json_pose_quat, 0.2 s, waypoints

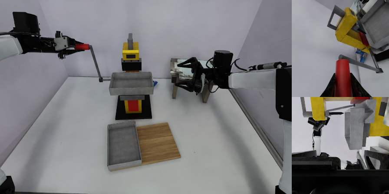R 457 -137 240, -3 100 -4, -2 -4 -100, 95. L 524 288 333, 50 -83 -25, -49 -3 -87, 25. Camera -85 3 589, 75 0 -66, 1 -100 1
{"right": {"position": [0.457, -0.137, 0.240], "rotation": [0.693, -0.720, -0.002, 0.016], "gripper": 0.095}, "left": {"position": [0.524, 0.288, 0.333], "rotation": [0.027, -0.377, 0.694, -0.612], "gripper": 0.025}}

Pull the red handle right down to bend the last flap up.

{"right": {"rotation": [0.693, -0.720, -0.002, 0.017]}, "left": {"position": [0.525, 0.289, 0.325], "rotation": [0.018, -0.387, 0.693, -0.608], "gripper": 0.000}}
